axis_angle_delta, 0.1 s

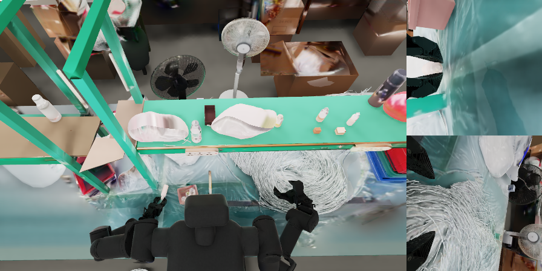R 379 -460 230, 76 27 -59, 35 -94 2, 95. L 352 301 39, 71 -18 -68, 25 97 1, 20. Camera -106 -13 1591, 53 2 -85, -1 -100 -2

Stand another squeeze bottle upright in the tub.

left position: 0.3 -1.6 3.6; rotation: 0.06 0.59 0.81 13.6; gripper: 0.0
